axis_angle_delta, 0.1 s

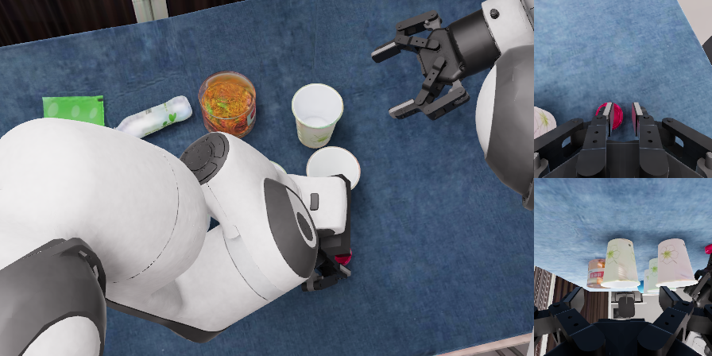R 558 -282 110, 1 87 -50, -100 1 0, 84. L 351 -169 29, -13 -48 -87, -97 26 0, 22. Camera 22 -1 1038, 42 -9 -90, -21 -98 0

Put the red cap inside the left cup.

right position: 0.0 0.0 0.0; gripper: 8.5
left position: 0.1 -0.1 -0.3; rotation: -0.53 -0.85 0.00 0.2; gripper: 2.2
